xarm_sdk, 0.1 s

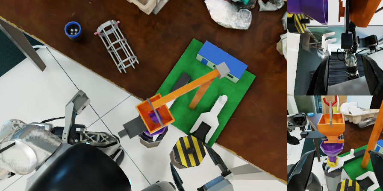R 187 -99 209, 34 94 -9, 94 -35 -2, 77. L 104 53 166, 61 -79 0, 1 1 100, 43. Camera 82 -61 987, 18 16 -97, 66 -75 0
right.set_servo_cartesian([187.0, -98.7, 209.2, -168.1, -85.0, 57.9])
right.set_gripper_position(850)
left.set_servo_cartesian([104.3, 53.4, 166.0, 90.0, 0.5, 37.4])
left.set_gripper_position(481)

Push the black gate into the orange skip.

right.set_servo_cartesian([187.2, -83.4, 209.5, -169.2, -84.9, 58.9])
left.set_servo_cartesian([104.6, 53.3, 166.2, 90.0, 0.6, 37.4])
left.set_gripper_position(464)
